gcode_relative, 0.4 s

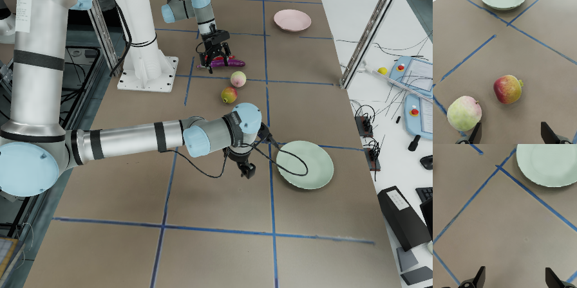R 443 -631 171, -3 15 -99, 66 -74 -13, 88. L 358 -97 131, 29 -35 -89, -77 -64 0, 87. Camera 403 -1132 1001, -3 58 -82, 100 7 1

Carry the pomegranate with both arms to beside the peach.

T1 G91 G1 X27.8 Y124.3 Z-20.2 A7.1 B-6.9 C26.4 S87.6
T2 G91 G1 X0.0 Y0.0 Z0.0 A0.0 B0.0 C0.0 S87.6
